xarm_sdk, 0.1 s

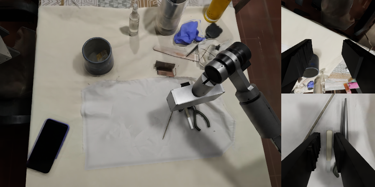R 438 -159 19, -1 -1 -100, 20 -98 1, 23. L 584 338 208, 25 -3 -97, 88 43 21, 51. Camera 265 49 770, 28 -8 -96, -7 -100 6
right.set_servo_cartesian([437.6, -159.0, 19.4, 179.4, 0.6, 11.8])
right.set_gripper_position(268)
left.set_servo_cartesian([584.2, 337.9, 207.8, 167.7, 7.3, 114.2])
left.set_gripper_position(597)

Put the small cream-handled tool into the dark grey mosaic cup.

right.set_servo_cartesian([438.0, -158.8, 19.4, 179.4, 0.5, 11.8])
right.set_gripper_position(203)
left.set_gripper_position(592)
